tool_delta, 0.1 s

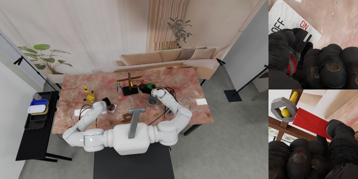R 59 1259 791, -19 40 90, 98 -1 21, 16, tips 17 -129 196, 10 -162 195, 8 -122 129, 21 -120 123, 32 -118 111. L -334 1381 629, -29 96 -1, 40 14 91, 27, tips -8 122 189, -8 165 191, -1 122 125, 9 123 120, 18 125 101. Camera 1426, -1 86 51, 100 2 0

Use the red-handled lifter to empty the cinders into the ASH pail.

R493500490500500500484t500500500m500500500 L500500500500500500502t500500500i500500500
